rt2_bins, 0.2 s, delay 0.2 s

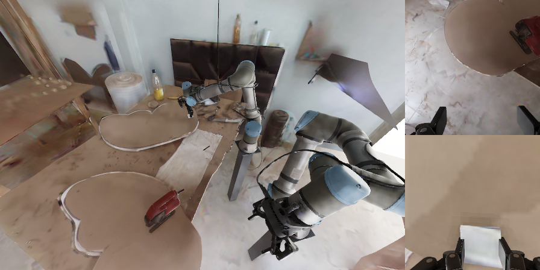R 411 -728 101, -4 -3 -100, 14 -99 2, 45. L 379 371 430, 49 0 -87, 0 -100 0, 88. Camera 580 462 1005, -17 -69 -70, -97 23 0

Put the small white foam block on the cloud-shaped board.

0 128 128 124 128 128 128 125 128 128 128 128 128 128 0
